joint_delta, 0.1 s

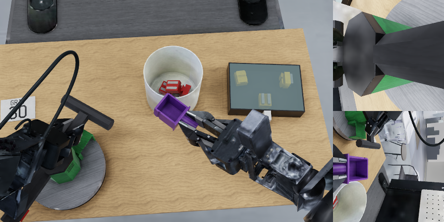R joints 12 -43 25 -122 -25 14 11, 382 -78 205, 62 72 -31, 76 -65 1, 18. L joints -90 54 -138 -116 -92 3 -28, 411 158 140, 56 -38 -74, 56 83 0, 20. Camera 121 -14 895, 39 -3 -92, -7 -100 0

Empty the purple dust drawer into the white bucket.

R515503532459525529473482 L500500500500500500500480
